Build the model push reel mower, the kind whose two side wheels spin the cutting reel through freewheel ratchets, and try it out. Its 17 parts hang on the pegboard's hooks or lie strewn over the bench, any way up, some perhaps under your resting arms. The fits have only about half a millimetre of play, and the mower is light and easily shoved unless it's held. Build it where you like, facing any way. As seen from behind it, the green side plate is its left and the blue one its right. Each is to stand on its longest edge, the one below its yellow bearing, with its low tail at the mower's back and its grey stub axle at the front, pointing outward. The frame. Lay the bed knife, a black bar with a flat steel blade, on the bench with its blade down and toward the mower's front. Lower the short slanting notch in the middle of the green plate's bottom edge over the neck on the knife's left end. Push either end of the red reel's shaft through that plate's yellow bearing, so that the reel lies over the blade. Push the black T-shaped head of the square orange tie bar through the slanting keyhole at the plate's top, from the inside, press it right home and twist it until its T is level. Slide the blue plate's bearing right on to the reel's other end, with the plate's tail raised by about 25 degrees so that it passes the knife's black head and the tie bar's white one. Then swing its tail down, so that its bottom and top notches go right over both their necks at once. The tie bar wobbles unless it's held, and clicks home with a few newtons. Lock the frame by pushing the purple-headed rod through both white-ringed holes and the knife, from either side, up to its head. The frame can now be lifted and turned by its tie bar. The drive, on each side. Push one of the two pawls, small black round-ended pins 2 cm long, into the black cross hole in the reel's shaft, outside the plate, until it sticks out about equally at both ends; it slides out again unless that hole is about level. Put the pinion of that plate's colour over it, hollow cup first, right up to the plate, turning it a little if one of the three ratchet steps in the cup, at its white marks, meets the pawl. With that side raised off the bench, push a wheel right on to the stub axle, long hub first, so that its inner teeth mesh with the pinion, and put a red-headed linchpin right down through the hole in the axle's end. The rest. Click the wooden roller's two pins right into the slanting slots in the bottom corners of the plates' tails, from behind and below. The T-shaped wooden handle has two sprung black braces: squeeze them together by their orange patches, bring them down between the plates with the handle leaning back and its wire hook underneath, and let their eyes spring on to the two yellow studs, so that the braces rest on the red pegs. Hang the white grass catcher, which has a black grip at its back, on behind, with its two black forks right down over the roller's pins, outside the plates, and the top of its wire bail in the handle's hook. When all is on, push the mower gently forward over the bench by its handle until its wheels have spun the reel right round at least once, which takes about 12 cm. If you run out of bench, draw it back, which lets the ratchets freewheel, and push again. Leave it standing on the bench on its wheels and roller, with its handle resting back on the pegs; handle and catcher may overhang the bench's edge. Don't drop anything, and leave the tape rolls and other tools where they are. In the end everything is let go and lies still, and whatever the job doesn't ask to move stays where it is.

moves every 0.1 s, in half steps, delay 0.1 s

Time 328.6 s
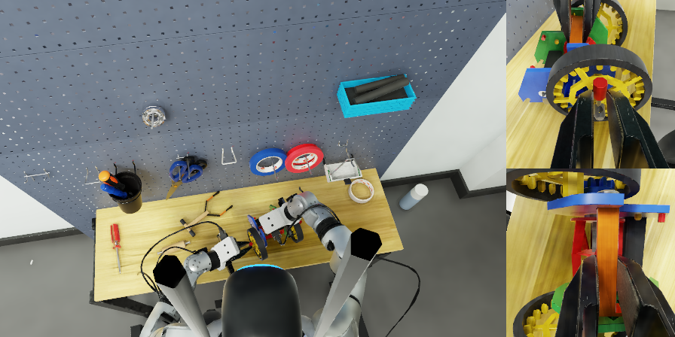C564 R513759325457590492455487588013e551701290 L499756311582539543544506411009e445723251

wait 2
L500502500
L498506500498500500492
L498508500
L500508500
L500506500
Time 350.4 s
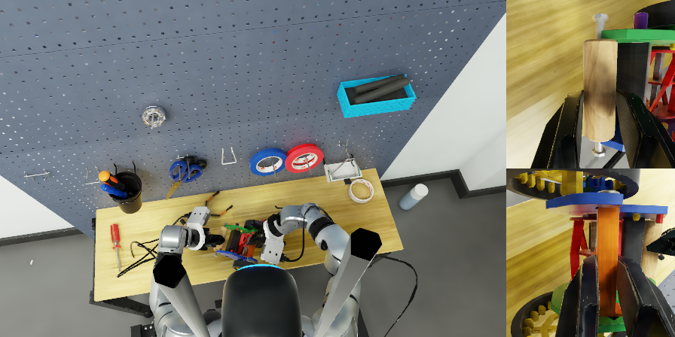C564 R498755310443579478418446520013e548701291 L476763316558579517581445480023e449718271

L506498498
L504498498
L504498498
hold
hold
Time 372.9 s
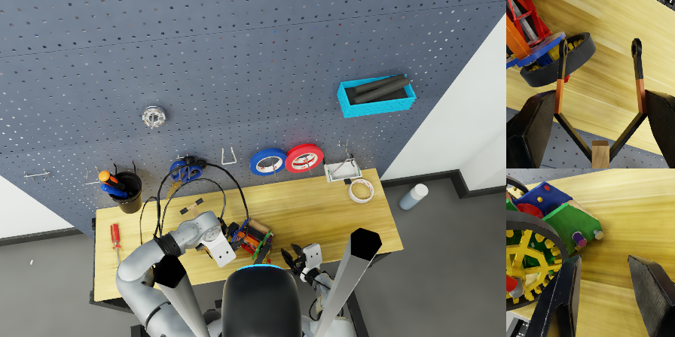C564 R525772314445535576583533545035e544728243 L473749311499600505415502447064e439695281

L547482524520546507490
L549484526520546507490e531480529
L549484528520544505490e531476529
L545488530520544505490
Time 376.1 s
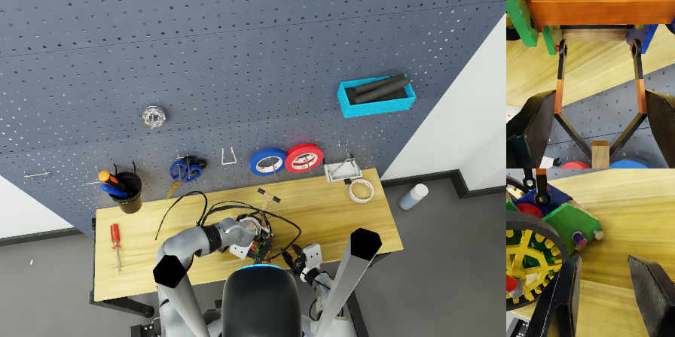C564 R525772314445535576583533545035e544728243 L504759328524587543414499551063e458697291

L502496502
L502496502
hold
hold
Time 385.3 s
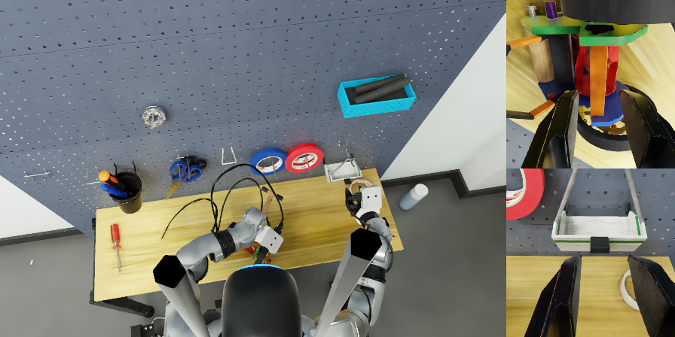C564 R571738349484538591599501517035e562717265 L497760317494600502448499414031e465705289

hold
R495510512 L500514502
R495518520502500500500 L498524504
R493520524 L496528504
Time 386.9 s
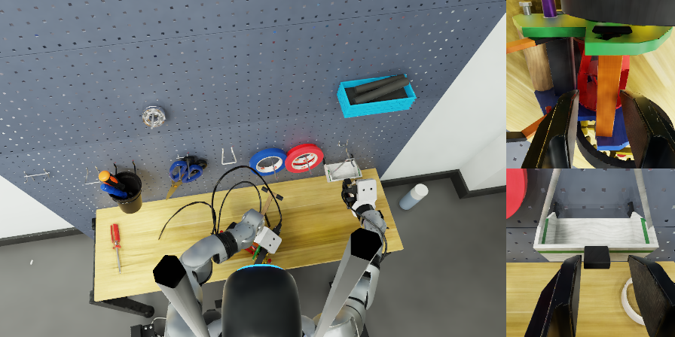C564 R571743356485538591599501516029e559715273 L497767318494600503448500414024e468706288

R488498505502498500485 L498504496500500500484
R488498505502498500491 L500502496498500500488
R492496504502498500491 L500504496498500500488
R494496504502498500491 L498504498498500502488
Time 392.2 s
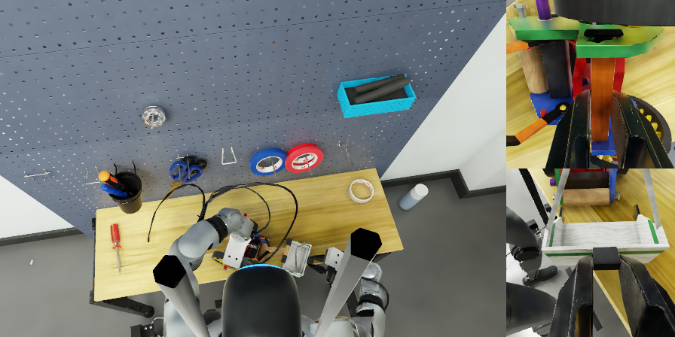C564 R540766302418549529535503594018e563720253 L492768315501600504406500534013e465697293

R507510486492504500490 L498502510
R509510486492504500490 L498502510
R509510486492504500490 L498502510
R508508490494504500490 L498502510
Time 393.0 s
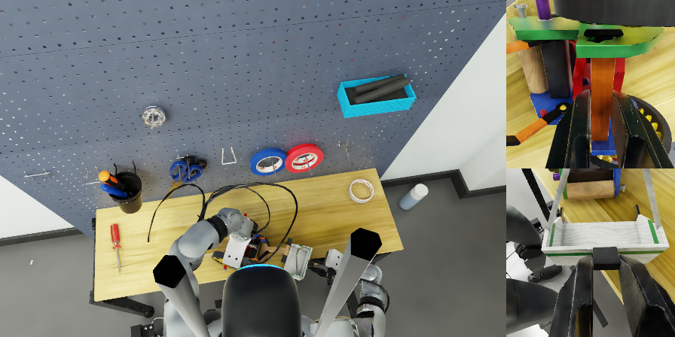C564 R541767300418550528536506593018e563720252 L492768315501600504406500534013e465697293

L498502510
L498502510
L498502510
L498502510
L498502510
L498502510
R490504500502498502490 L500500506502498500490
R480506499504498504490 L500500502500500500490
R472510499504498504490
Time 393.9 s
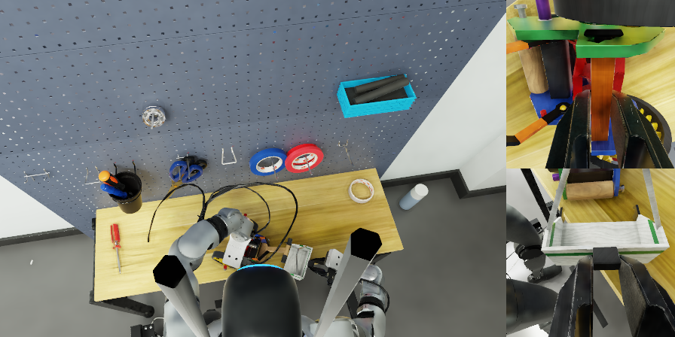C564 R541767300418550529536506593018e563720252 L492768315501600504406500534013e465697293

R470512497504496504490
R478510497
R480508497 L502500504
R480506499500496502490 L502500504
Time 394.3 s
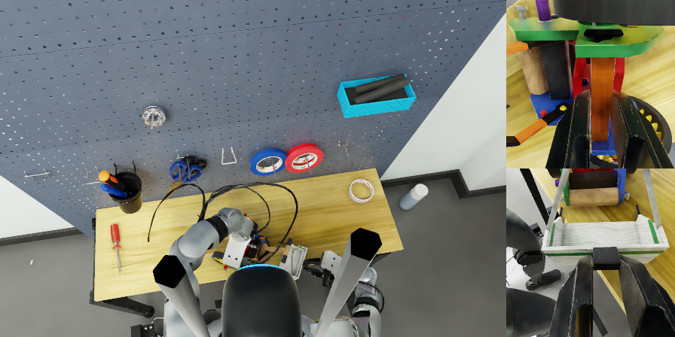C564 R537768300417547529536505593018e561721253 L492768315501600503406500534013e465697293

R478506499 L500500504
R478508499 L500500504
R478506501 L502500504
R480504501 L500500504
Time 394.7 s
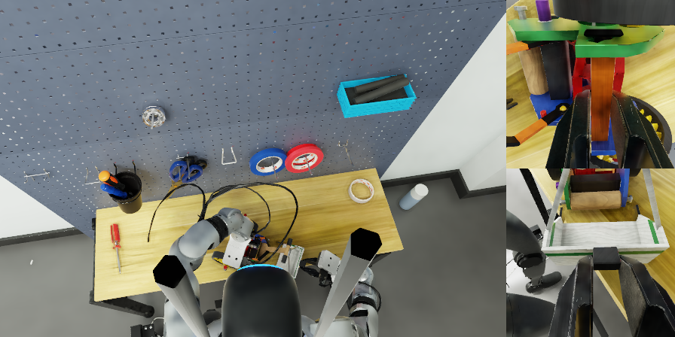C564 R534769300416546529535505594018e560722253 L492768315501600503406500534013e465697293

R486504501 L500500504
R490504498 L500500504
R492504496 L500500506
R492504498 L500500506
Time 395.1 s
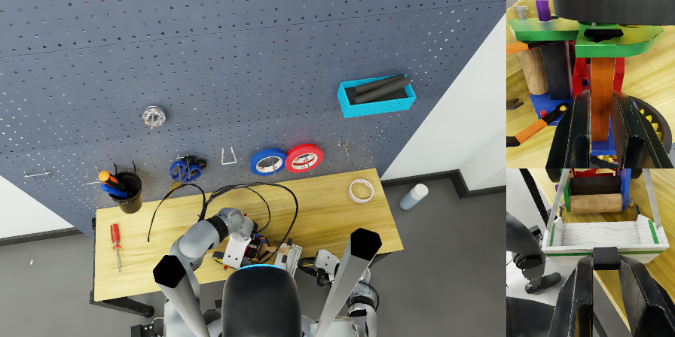C564 R534769301416546529535505594018e560722253 L492768315501600503406500534013e465697293

R492504498 L500500504
R496502498 L500500504
L502500504
L500500506
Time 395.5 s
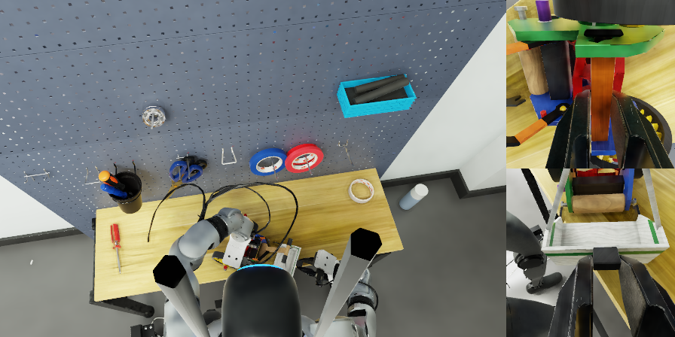C564 R533769300416546528534505594018e559722253 L492768315501600503406500534013e465697293

L500500506
L500500504
L500500504
L500500504
L500500506
R496500502502502500490 L500500506
R492500502502502498490 L500500506
R488500503 L500500504
R488500503 L500500504
R488500503 L500500504
R488500503 L500500506
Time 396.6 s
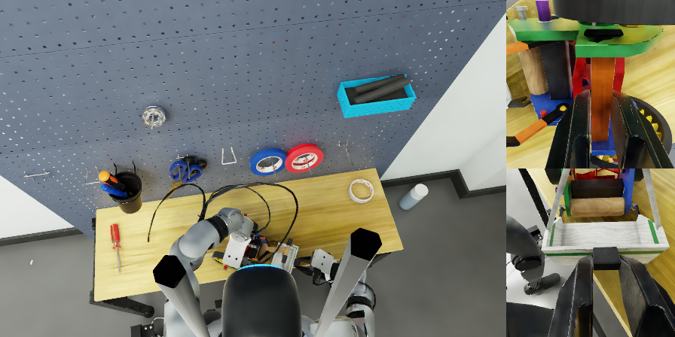C564 R531769301416547529535504594018e559723252 L492768315501600503406500534013e465697293

R488502501 L500500506
R486502501 L500500506
R490500502 L500500504
R496500500 L500500504
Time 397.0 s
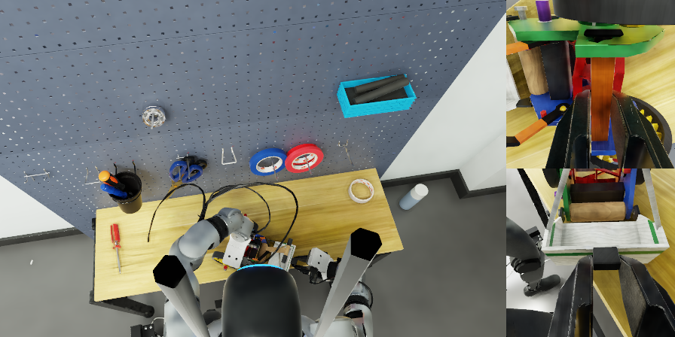C564 R529769302417547529535504594018e558723252 L492768315501600503406500534013e465697293

L500500504
L500500506
L500500506
L500500506
L500500504
L500500504
L500500504
L500500506
L500500506
L500500506
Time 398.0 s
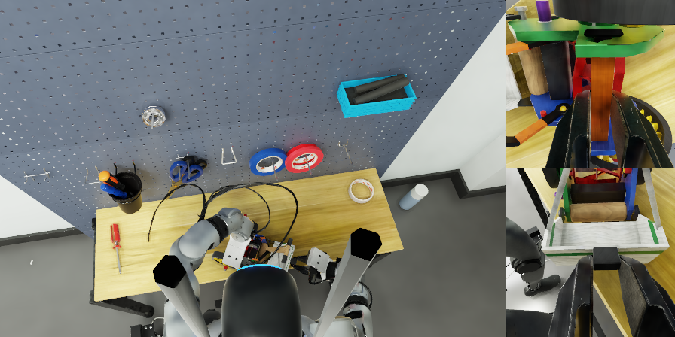C564 R528770302417547529535504594018e558723252 L492768315501600503406500534013e465697293

L500500504
R498502502 L500500504
R494502502500500498490 L500500504
R494506502 L500500506
R494506504 L500500506
R494508502 L500500506
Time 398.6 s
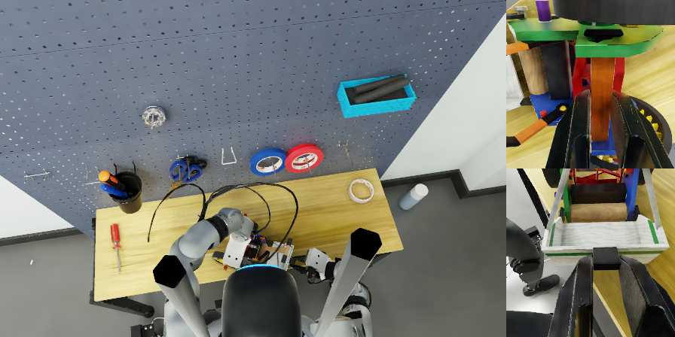C564 R528770302417547529535503594018e558723252 L492768315501600503406500534013e465697293

R496508502 L500500504
R496506504 L500500504
R496508504 L500500504
R496506502 L500500506
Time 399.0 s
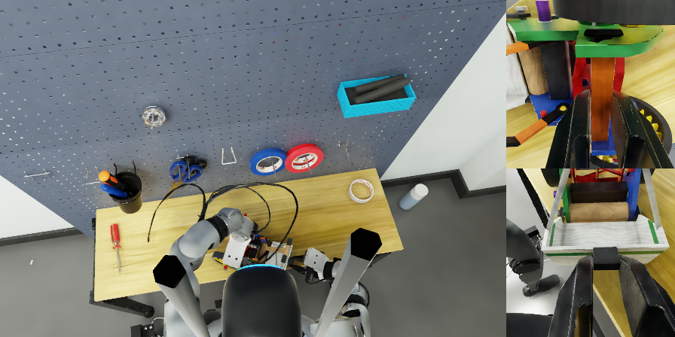C564 R527771302417548529535504594018e557723253 L492768315501600503406500534013e465697293

R498504500 L500500506
L500500506
L500500504
L500500504
L502500504
L500500506
L500500506
L500500504
L502500504
L500500504
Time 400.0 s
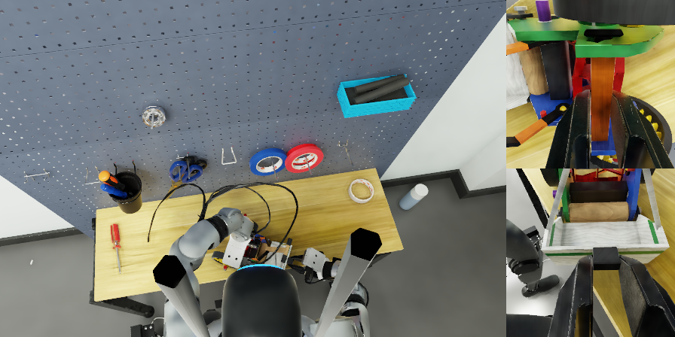C564 R526771302417547529535503594018e557723253 L492768315501600503406500534013e465696293

L500500506
L500500504
L500500506
R500500500500500498514 L502500504
R500500500500500498513 L500500504
R500496502502500500509 L502500504
R500496502 L502500504
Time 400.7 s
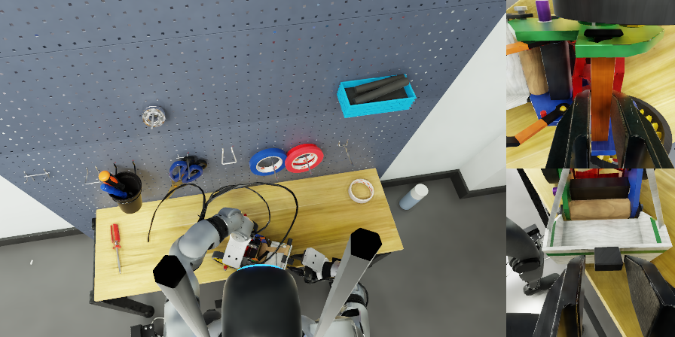C564 R526772302417549529535504594029e557723253 L492768315501600503406500534013e465696293

L500500506
L500500506
R520486495 L500500504
R541476488 L500500504
R537452490504500508526 L500500504
R520436499507500516526 L500500504
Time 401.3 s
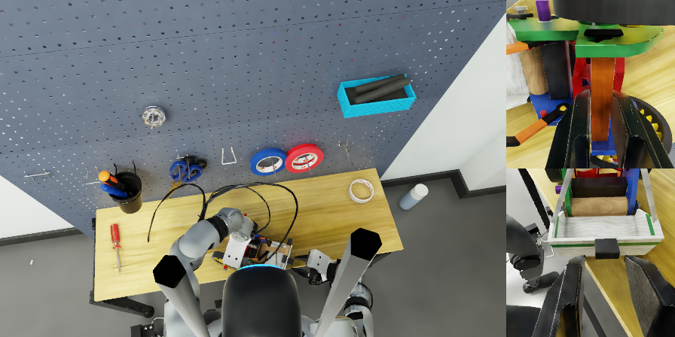C564 R530770301417548529535503594035e559723251 L492768315501600503406500534013e465696293

R500422506511500523535 L500500504
R494420508511500525522 L500500504
R490418510513500527517 L500500504
R490418510511502527507 L500500506
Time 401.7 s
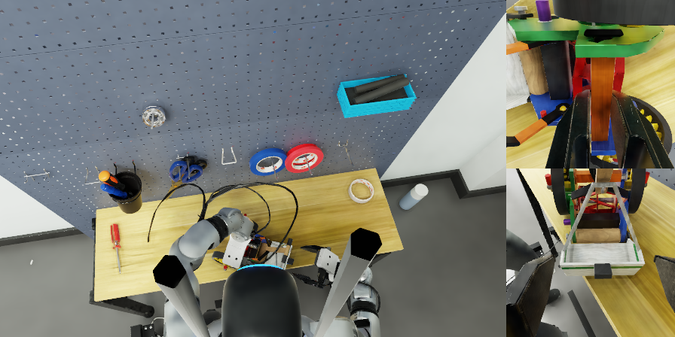C564 R530757301412535531534502594076e561721247 L492768315501600503406500534013e465696293

R490418508511502525505 L500500504
R490418506511500525500 L500500504
R494444506507500516500 L500500504
R498472504504500508500 L500500506
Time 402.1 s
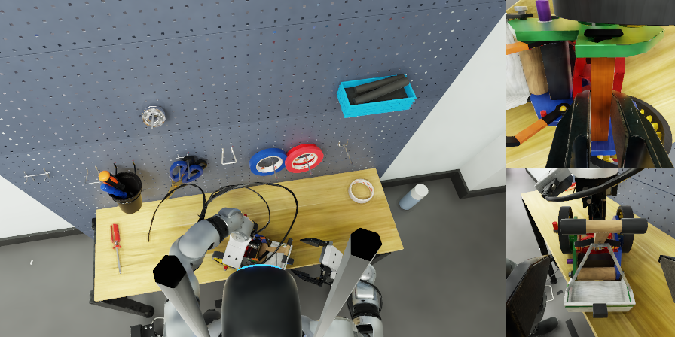C564 R528744302408520533534501594081e562720244 L492768315501600503406500534013e465696293

R502492502 L500500506
R504498500 L500500504
R504498500 L500500504
R504498500 L500500504
L500500504
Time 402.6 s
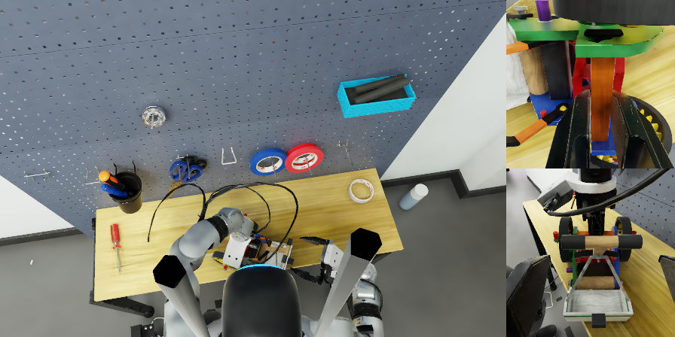C564 R528742302407518533534501594081e562720244 L492768315501600503406500534013e465696293

L500500504
L500500506
L500500504
L500500504
L500500504
L500500506
L500500504502498500516
L500500504502498500516
L500498504502498500513
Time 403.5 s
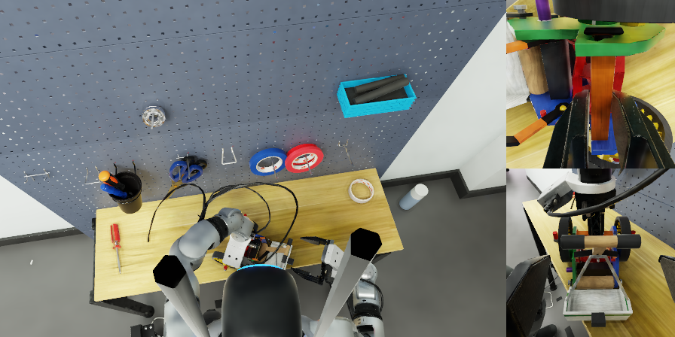C564 R528742302407518533534501594081e563720244 L492768315501600504406500534020e465697293

L500498504
hold
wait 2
L500474500
L500448498
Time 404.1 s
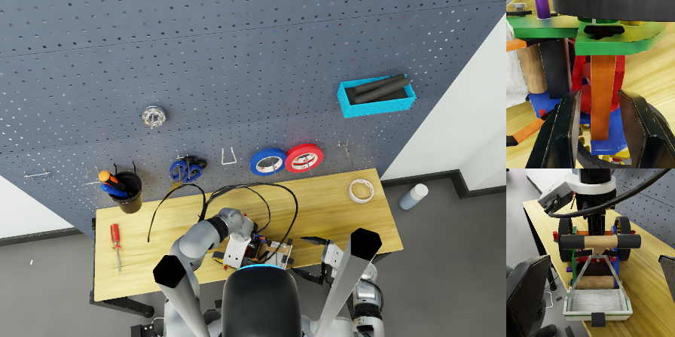C564 R528742302407518533534501594081e563720244 L491768316500600504406499533027e464696293

L476432489502504492500
L451430480507510486500
L427432475513514483500
L433434471515520481500
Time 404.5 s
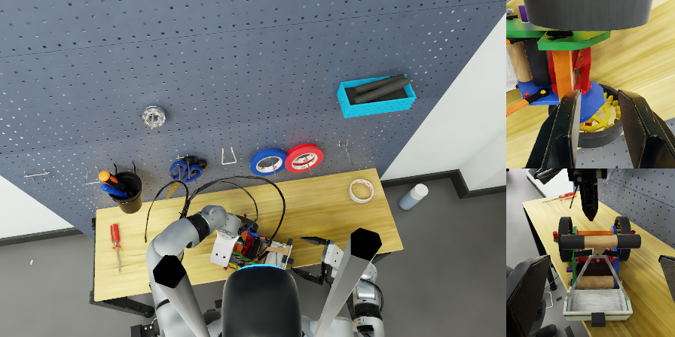C564 R528742302407518533534501594081e563720244 L482757315503600507406500533027e452690291

L429436475517522481500
L429438473515524481500
L419438474515522485500
L417440472515522485500
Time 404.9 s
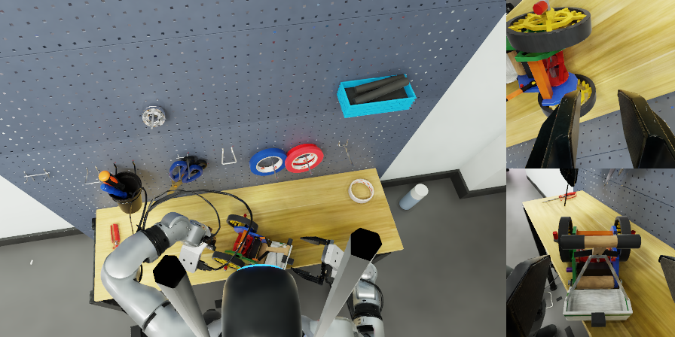C564 R528742302407518533534501594081e563720244 L467746311515598516409507541027e434681279

L413442474517520485500
L417442474517522485500
L445462485510514492500
L482484495504512496500
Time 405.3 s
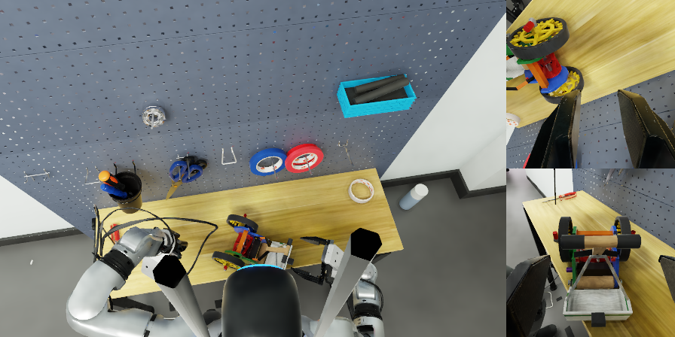C564 R528742302407518533534501594081e563720244 L452735307526594523414511550027e425674263

hold
hold
hold
hold
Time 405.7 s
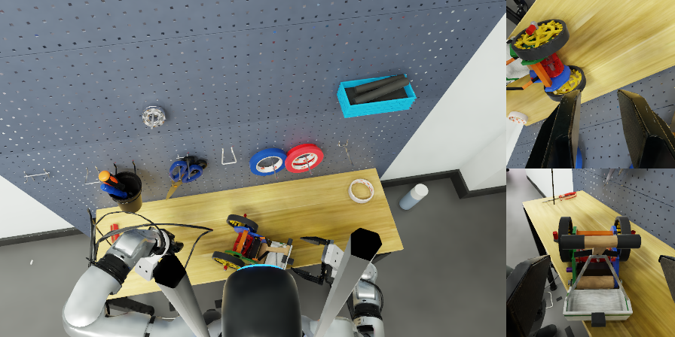C564 R528742302407518533534501594081e563720244 L451734306528593523416512553027e425673261

hold
hold
R488502503
R478504507500498502500
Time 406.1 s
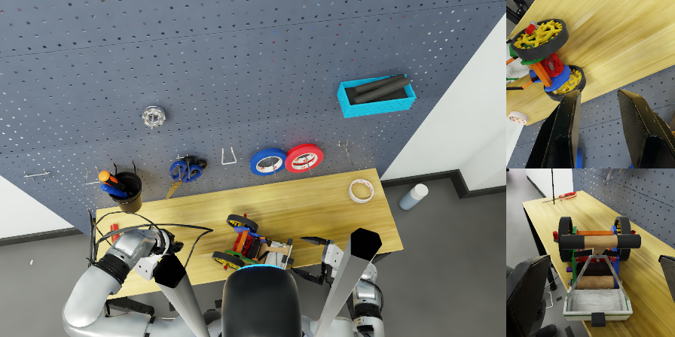C564 R528742302407518533534501594081e562720244 L451734306528593523416512554027e425673261

R470506507
R478506505
R482508505
R480504507
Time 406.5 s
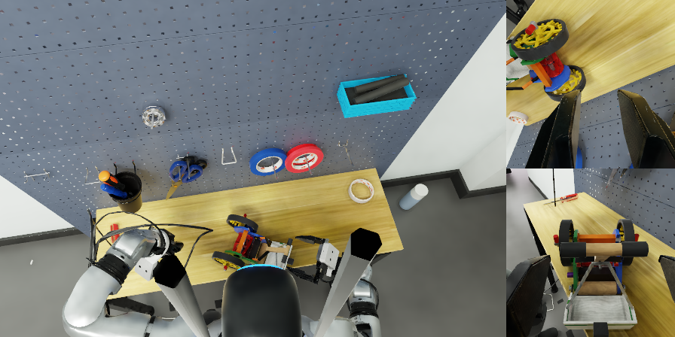C564 R524742303407517533533502594081e561721245 L451734306528593523416512554027e425673261

R478504507
R480504505
R482504505
R484504503
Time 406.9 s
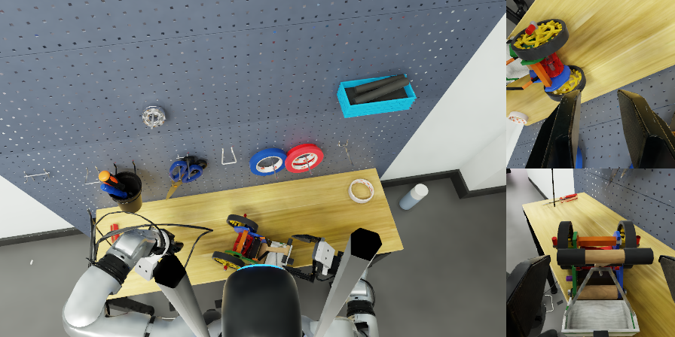C564 R522743304407517533533502594081e561721245 L451734306528593523416512554027e425673261

R486502503
R490502502500498500495
R492500502500498500495
R492500502500498500494
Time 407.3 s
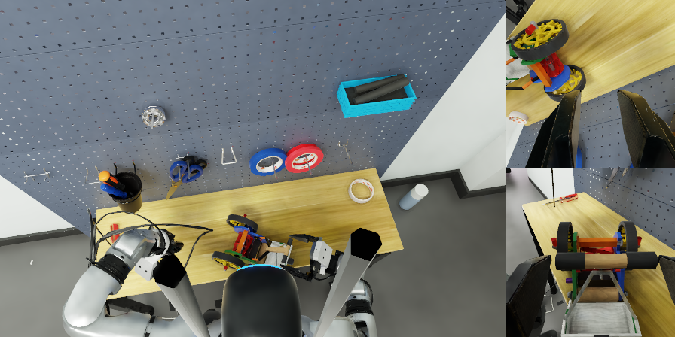C564 R521743304407517532533502594079e560722246 L451734306528593523416512554027e425673261

R494502502500498500494
R494500502500498500494
R496502500500498500494
R498502500500500500494
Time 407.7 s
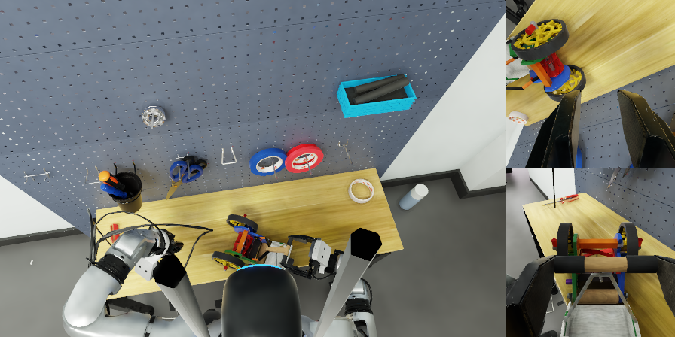C564 R520743305407517532532502595070e560722246 L451734306528593523416512554027e425673261

R498502500500500500494
R500500500500500500494
R500500500500500500495
R500500500500500500495
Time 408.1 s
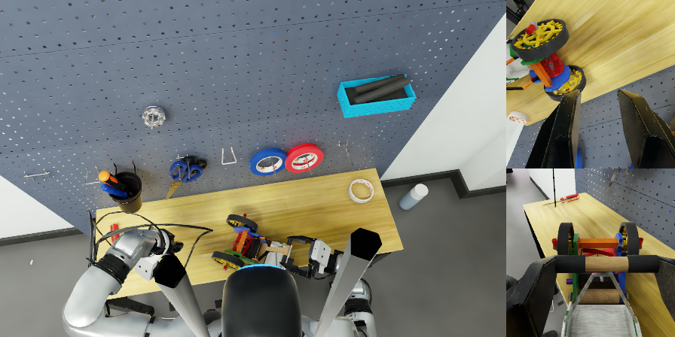C564 R520743305407517532532502595068e560722246 L451734306528593523416512554027e425673260

R500500500500500500507
hold
hold
hold
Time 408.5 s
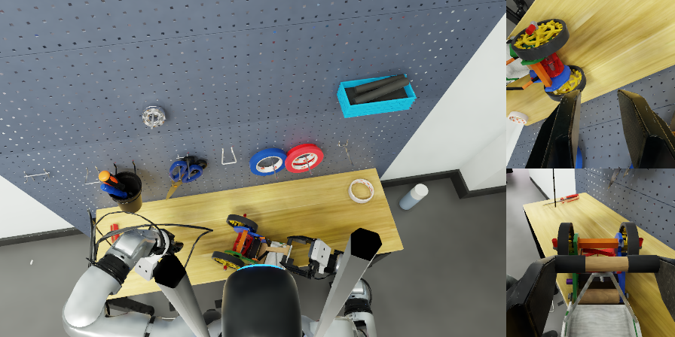C564 R520743305407517532532502595068e560722246 L451734306528593523416512554027e425673260

R496498502498500496500
R490496504498500492500
R484494505496500490500
R484494505496500490500
R478498507496500492500
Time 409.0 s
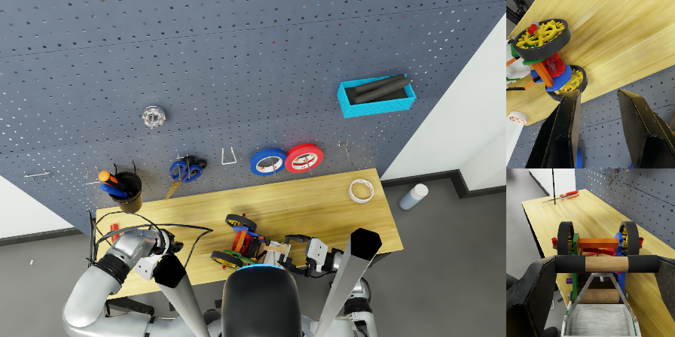C564 R518742305408522531532502595068e560722247 L451734306528593523416512554027e425673260

R472500509
R467500511
R467502511
R467502511
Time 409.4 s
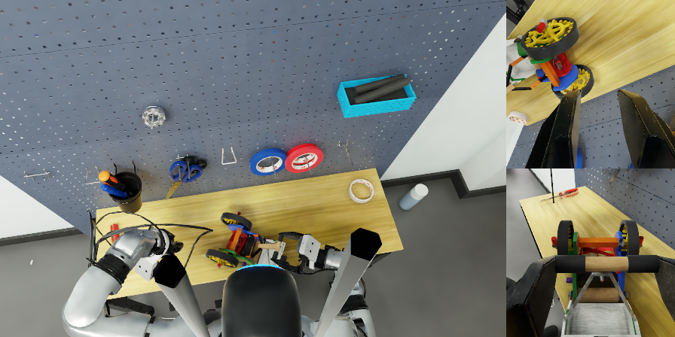C564 R513742307408524531532502595068e560722248 L451734306528593523416512554027e425673260

R467502511
R467500511
R467500511
R465500510
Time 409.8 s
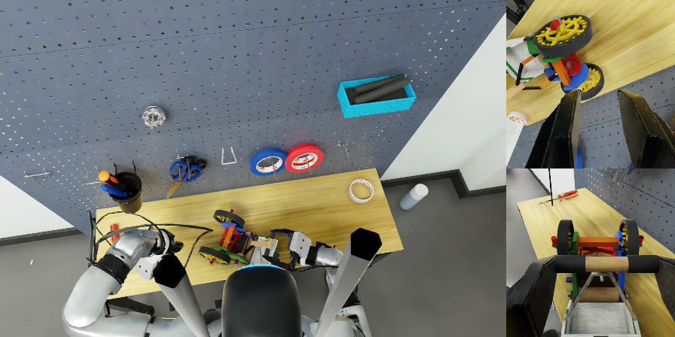C564 R507742309408524531532502595068e557723250 L451734306528593523416512554027e425673260

R465502510
R465502510
R465502510
R467502511
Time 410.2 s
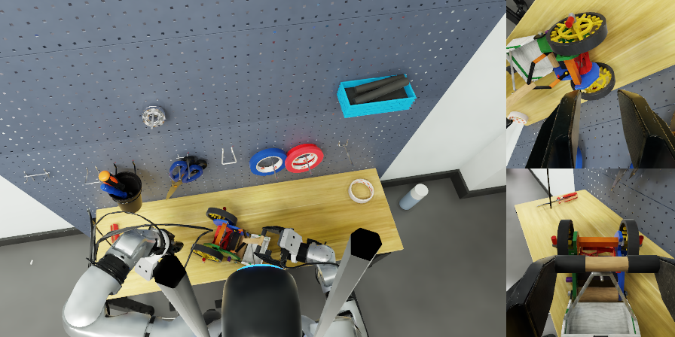C564 R502742311408524531532501595068e555724253 L451734306528593523416512554027e425673260

R467502511
R467502511
R465502510
R465502510
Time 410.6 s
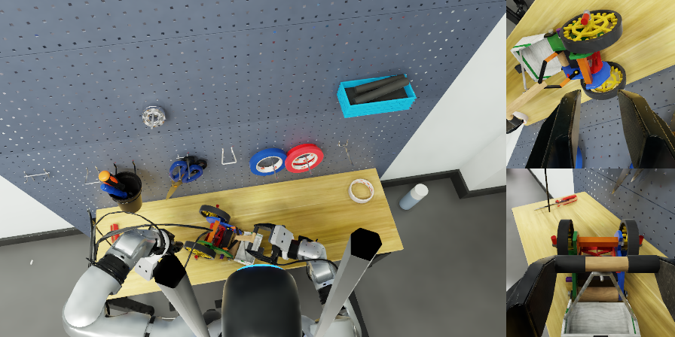C564 R497742313408524531532502595068e552725255 L451734306528593523416512554027e425673260

R465502510
R465502510
R465502510
R467502511
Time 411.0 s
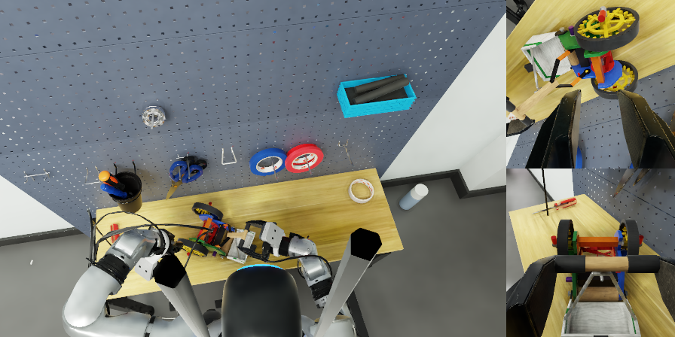C564 R490742315408524531532502595068e549726258 L451734306528593523416512554027e425673260

R472502509
R478502507
R480502505500500500500
R482504505502500502500
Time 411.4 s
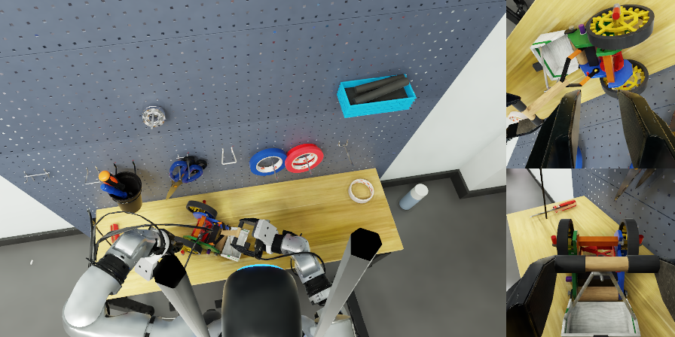C564 R487742317408524531532502595068e546726260 L451734306528593523416512554027e425673260

R482504505
R482504505502500504500
R482504505504500506500
R488502503502500506500
